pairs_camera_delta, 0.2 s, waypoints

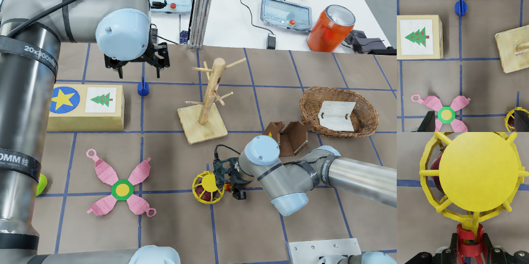R 113 182 959, -14 45 88, -12 -89 43, 31. L -149 -144 724, -10 45 89, 99 -4 13, 88. Camera 954, 14 -50 -86

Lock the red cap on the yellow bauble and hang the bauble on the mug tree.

R: position x=+1 y=-2 z=+1 rotation rx=-16.3 ry=+0.6 rz=-2.9 grip=-31 | L: position x=+0 y=+0 z=+0
